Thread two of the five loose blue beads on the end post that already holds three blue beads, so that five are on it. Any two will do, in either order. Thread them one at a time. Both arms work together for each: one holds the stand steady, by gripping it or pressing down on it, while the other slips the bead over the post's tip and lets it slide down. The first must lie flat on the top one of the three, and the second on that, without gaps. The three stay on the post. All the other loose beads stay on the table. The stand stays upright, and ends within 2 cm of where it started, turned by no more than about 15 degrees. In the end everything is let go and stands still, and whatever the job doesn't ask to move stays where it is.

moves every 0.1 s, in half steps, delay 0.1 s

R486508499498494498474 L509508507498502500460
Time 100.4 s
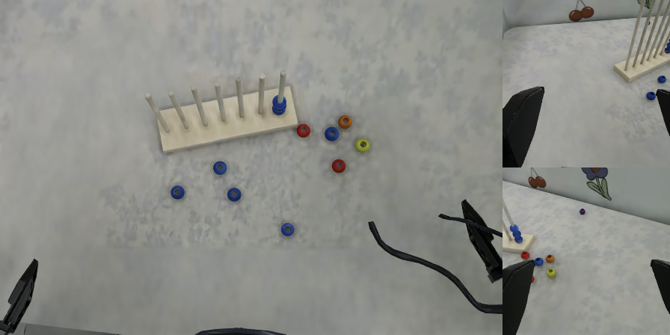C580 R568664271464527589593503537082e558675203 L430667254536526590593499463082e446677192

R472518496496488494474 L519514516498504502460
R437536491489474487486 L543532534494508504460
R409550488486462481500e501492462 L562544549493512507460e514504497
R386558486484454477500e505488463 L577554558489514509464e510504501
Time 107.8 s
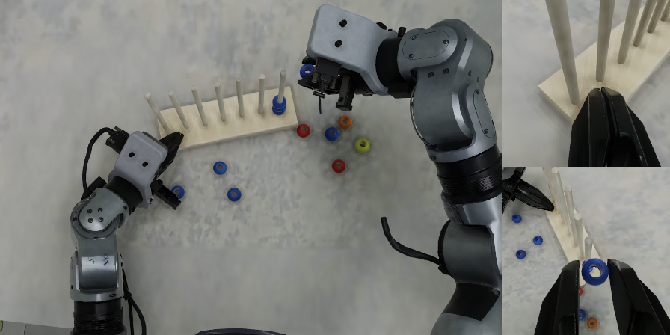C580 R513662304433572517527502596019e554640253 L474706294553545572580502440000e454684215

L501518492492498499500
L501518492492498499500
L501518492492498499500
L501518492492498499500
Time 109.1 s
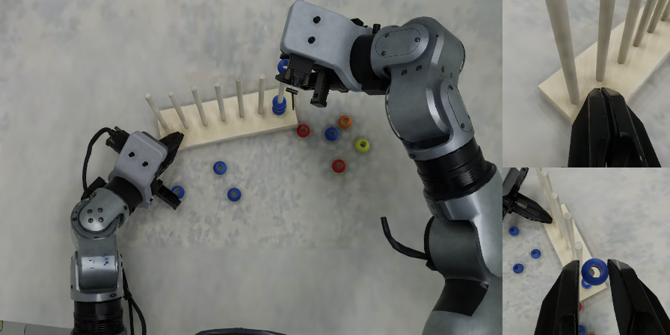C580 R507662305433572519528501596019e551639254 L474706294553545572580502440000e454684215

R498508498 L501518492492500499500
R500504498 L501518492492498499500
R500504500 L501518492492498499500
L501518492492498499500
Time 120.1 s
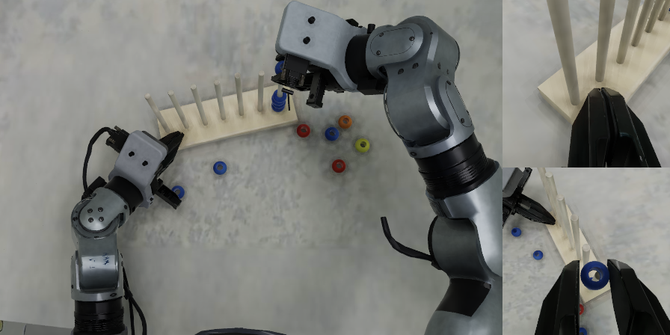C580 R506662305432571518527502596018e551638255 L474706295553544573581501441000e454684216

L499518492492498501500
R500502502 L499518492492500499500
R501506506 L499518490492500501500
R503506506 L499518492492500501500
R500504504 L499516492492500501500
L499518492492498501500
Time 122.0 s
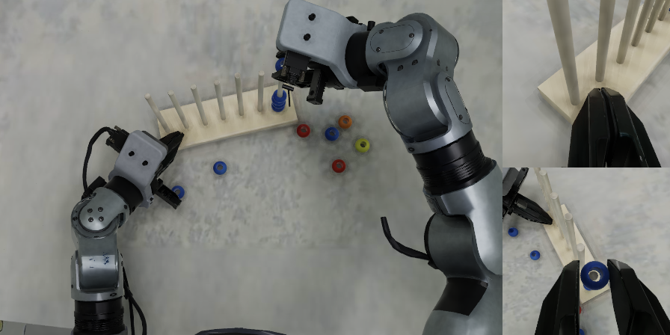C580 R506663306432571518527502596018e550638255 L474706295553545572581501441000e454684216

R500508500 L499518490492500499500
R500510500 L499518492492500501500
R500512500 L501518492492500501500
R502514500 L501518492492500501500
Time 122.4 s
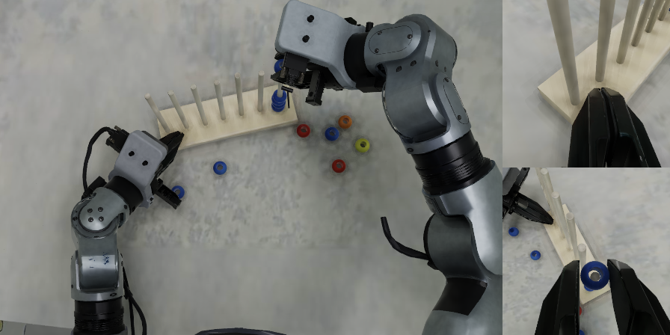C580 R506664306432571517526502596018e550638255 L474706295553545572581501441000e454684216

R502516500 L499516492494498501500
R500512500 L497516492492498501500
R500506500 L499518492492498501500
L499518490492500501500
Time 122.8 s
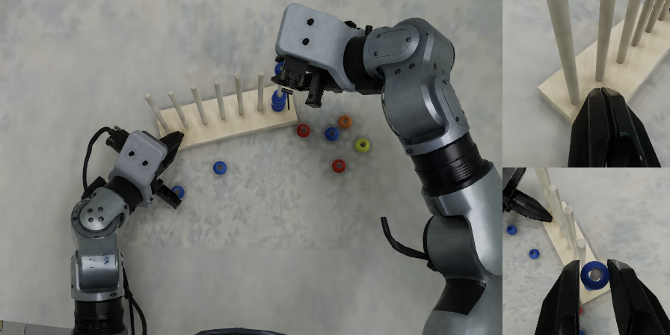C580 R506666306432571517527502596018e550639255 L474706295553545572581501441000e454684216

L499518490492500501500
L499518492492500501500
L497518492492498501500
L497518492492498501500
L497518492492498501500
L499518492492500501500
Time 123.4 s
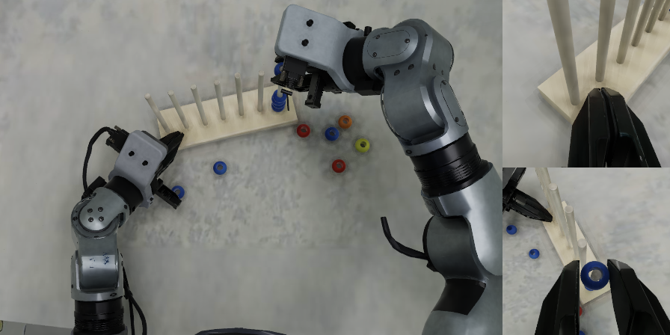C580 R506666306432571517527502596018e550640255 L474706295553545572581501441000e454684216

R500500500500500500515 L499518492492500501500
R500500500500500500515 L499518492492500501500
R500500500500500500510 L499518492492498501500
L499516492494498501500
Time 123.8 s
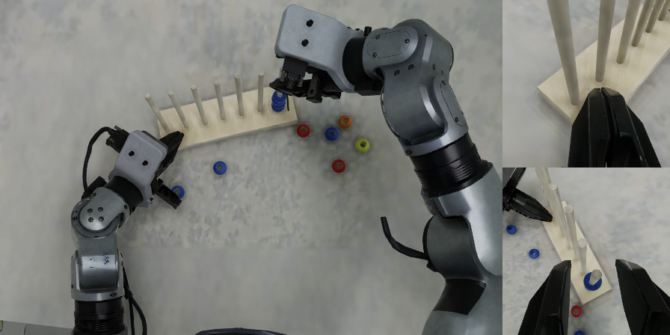C580 R506666306432571517527502596031e550640255 L474706295553545572581501441000e454684216

L497518492492498501500
L499518492492500499500
L499518492492500499500
R518492496 L499518492492500501500
R533484491 L501516492494500501500
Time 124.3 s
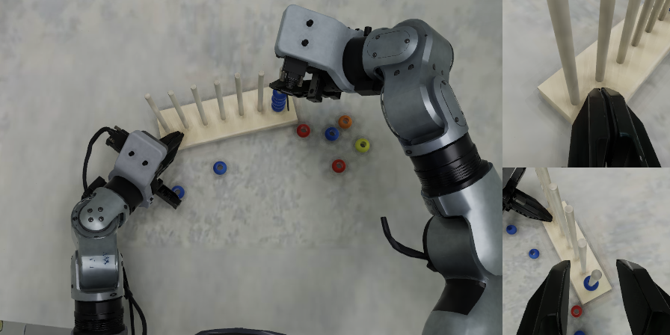C580 R507666306433572518527501596031e552639254 L474706295553545572581501441000e454684215

R549472486500500502509 L495498484494500501500
R555464481500498502509 L490482479492498501500
R543470484 L479464466494500501520
R527478488 L470448458500500500520
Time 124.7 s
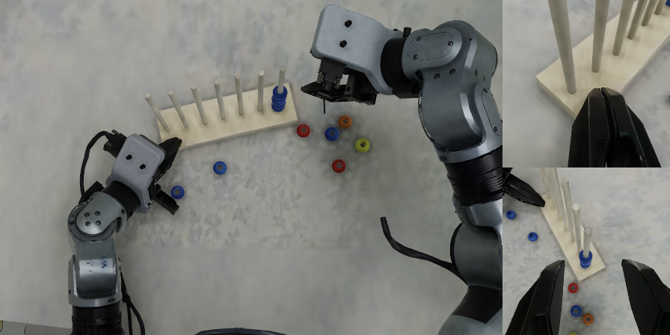C580 R517661304434573519528500596040e556638252 L472705290552549570581498442006e453684213

R509488493 L475448468504502500514
R504492496 L486460479
R500496498e506488497 L495476492
R500496498e506488497 L500486498
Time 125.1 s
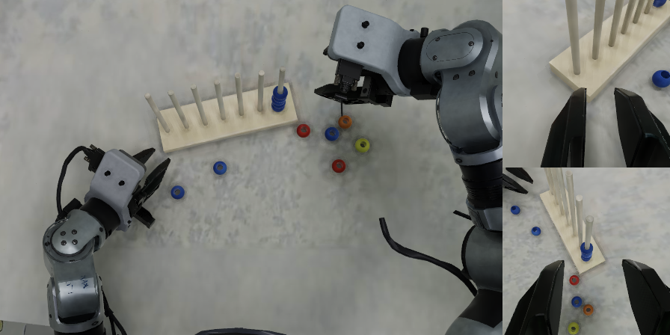C580 R518660303433572518527500596040e558637251 L468699285552549570581498441020e451683210

L502490502
L502492502
L502492502
L502494502
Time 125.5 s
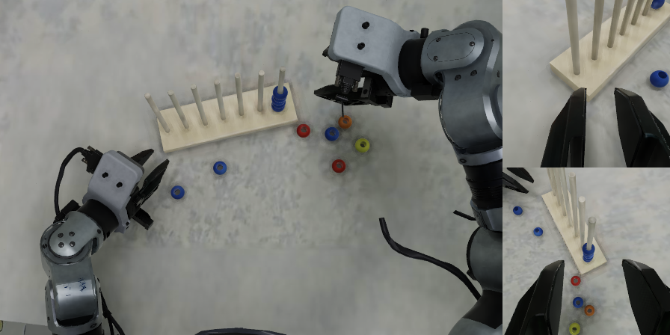C580 R518660303433572518526501596040e559636251 L468699285552549570581498441020e450683210

L500496502
L500496502
hold
hold
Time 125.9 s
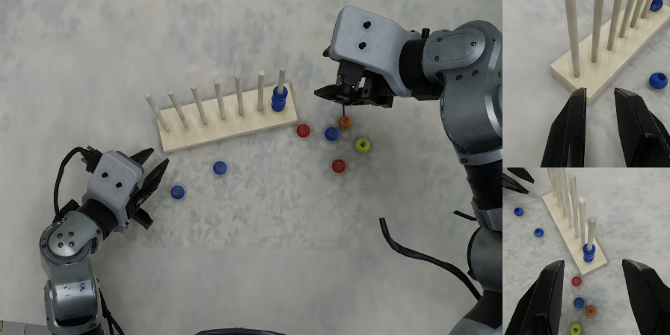C580 R518660303433572518527502596040e559636251 L469698286552548570581499441020e450683210

hold
hold
hold
hold
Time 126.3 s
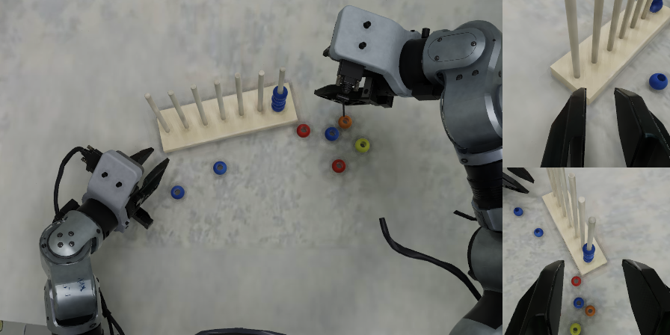C580 R518660303433572518527501596040e559635251 L469698286552548570581499441020e450683210

hold
hold
hold
hold
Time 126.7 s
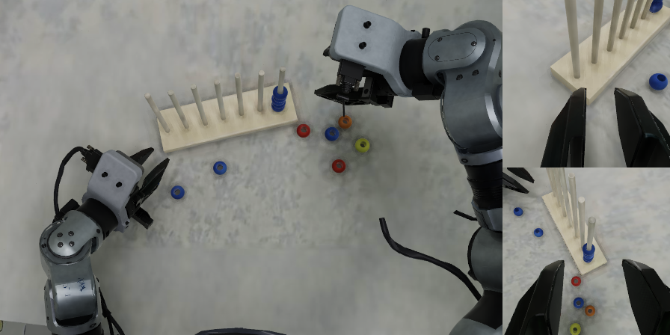C580 R518660303433572518527501596040e559635251 L469698286552548570581499441020e450683210

hold
hold
hold
hold
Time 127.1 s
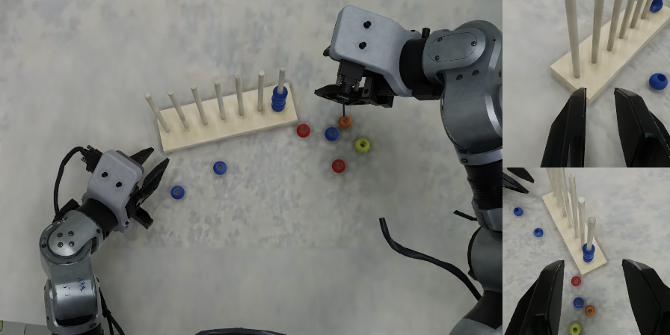C580 R518660303433572518527501596040e559635251 L469698286552548570581499441020e450683210

done
